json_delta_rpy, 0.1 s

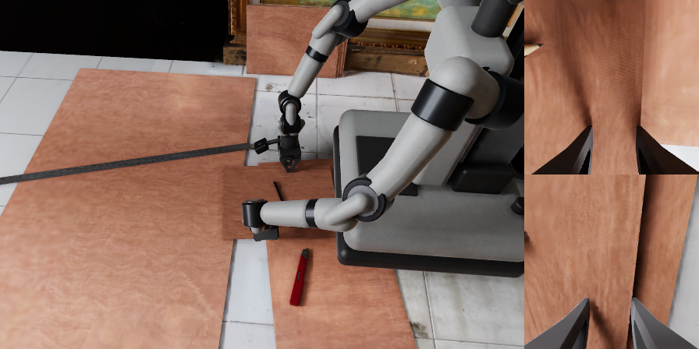R 343 -117 25, -5 20 -98, 14 -97 -21, 29. L 389 133 25, -14 -21 -97, -10 97 -20, 30. Camera 362 754 1110, 5 -61 -79, -100 -8 0

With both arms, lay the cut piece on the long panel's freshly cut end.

{"right": {"position": {"x": -10.3, "y": -2.6, "z": -0.4}, "rotation": {"roll": -0.3, "pitch": 0.2, "yaw": -0.3}, "grip": 0.32}, "left": {"position": {"x": -8.8, "y": -3.4, "z": 0.2}, "rotation": {"roll": 0.1, "pitch": 0.3, "yaw": -0.4}, "grip": 0.32}}
